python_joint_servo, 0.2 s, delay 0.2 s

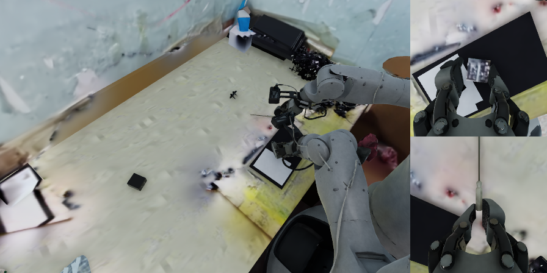R joints -78 -59 66 -99 -62 -1 61, 412 -191 16, 42 23 -88, 47 -88 0, 10. L joints 82 -86 -38 -98 90 26 -59, 324 -54 36, 52 -24 -82, -43 -90 0, 39. Camera 221 476 754, 39 -43 -81, -75 -66 0
right.servo_j([-1.366, -1.032, 1.144, -1.735, -1.086, -0.025, 1.060])
right.gripper.move(0.010)
left.servo_j([1.426, -1.507, -0.660, -1.714, 1.568, 0.452, -1.021])
left.gripper.move(0.039)

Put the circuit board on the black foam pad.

right.servo_j([-1.376, -1.045, 1.157, -1.732, -1.101, -0.035, 1.060])
right.gripper.move(0.000)
left.servo_j([1.434, -1.510, -0.660, -1.700, 1.564, 0.456, -1.004])
left.gripper.move(0.000)
